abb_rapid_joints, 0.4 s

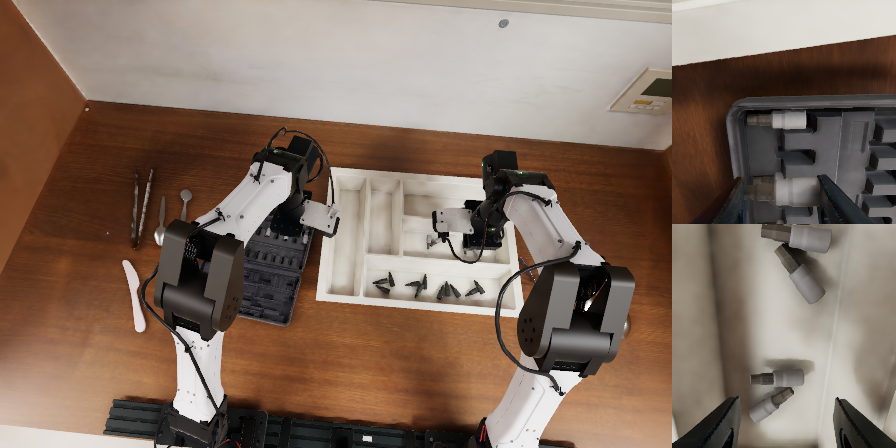R joints 1 122 95 -59 -1 -93, 425 -238 59, 6 2 -100, 100 6 6, 47. L joints -15 124 99 -63 0 82, 408 147 59, 1 -3 -100, -99 11 -1, 34. Camera 58 35 845, 43 3 -90, 10 -99 2
T_ROB_R: MoveAbsJ [1.3,122.4,95.4,-59.1,-0.6,-92.7], vmax, fine, tool0;
T_ROB_R: g_MoveTo 46.6;
T_ROB_L: MoveAbsJ [-14.7,123.5,98.5,-63.0,0.5,82.5], vmax, fine, tool0;
T_ROB_L: g_MoveTo 33.6;

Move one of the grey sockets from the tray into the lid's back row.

T_ROB_R: MoveAbsJ [0.9,120.8,94.5,-59.0,-0.1,-93.1], vmax, fine, tool0;
T_ROB_R: g_MoveTo 46.1;
T_ROB_L: MoveAbsJ [-14.7,123.5,98.8,-62.8,-0.3,82.6], vmax, fine, tool0;
T_ROB_L: g_MoveTo 28.0;
